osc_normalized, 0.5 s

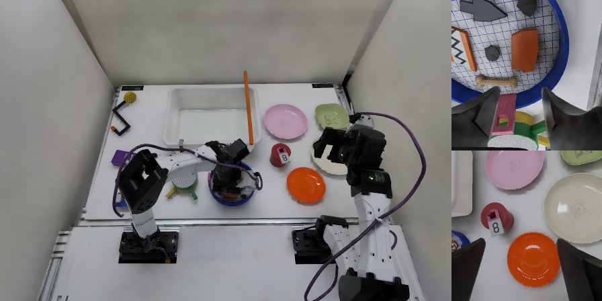R 250 -309 244, 87 4 -49, -6 -98 -18, 87. L 192 42 58, -4 -22 -97, -99 17 0, 51. Camera -201 36 959, 52 0 -85, -1 -100 0

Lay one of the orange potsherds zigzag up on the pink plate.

[0.000, 0.000, 0.000, 0.000, 0.000, 0.000, -1.00, -0.020, -0.037, -0.053, 0.072, -0.005, -0.089, -0.16]
